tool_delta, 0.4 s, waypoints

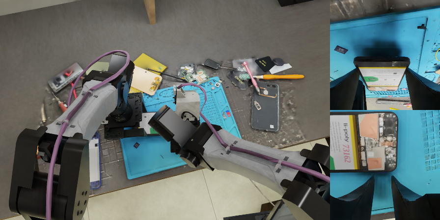R 47 789 216, -4 86 51, 100 2 4, 25. L -65 779 261, 11 99 -1, -6 2 100, 70. Camera 809, 0 93 36, 100 0 0

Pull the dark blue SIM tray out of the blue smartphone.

R511496500500503500500 L500500501500499500491
